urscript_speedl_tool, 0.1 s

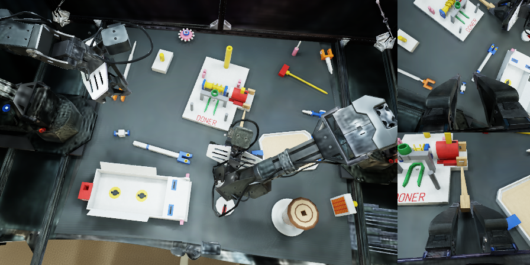R 128 776 299, 26 50 82, 95 0 -30, 16. L -172 579 352, 52 85 11, 35 -9 -93, 19. Camera 802, 1 93 38, 100 -1 0

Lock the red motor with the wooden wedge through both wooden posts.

speedl(in_tool([0.000, 0.000, 0.000, 0.00, 0.00, 0.00]), a=5) # right
rq_move(255) # right
speedl(in_tool([-0.015, -0.014, -0.002, 0.03, 0.06, 0.24]), a=5) # left
rq_move(180) # left
